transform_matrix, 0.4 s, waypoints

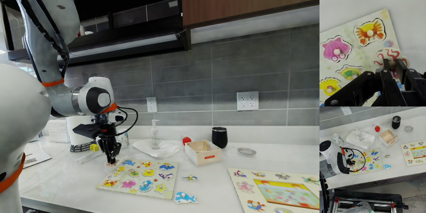R 357 129 78, 5 2 -100, 13 99 3, 13. Camera -8 -313 352, 88 46 -11, 46 -89 -7
matrix: -0.991 0.126 0.055 0.357 0.127 0.992 0.022 0.129 -0.051 0.029 -0.998 0.078; gripper: 0.013

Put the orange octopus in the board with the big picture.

matrix: -0.967 0.236 0.096 0.401 0.240 0.970 0.034 -0.034 -0.085 0.056 -0.995 0.080; gripper: 0.000
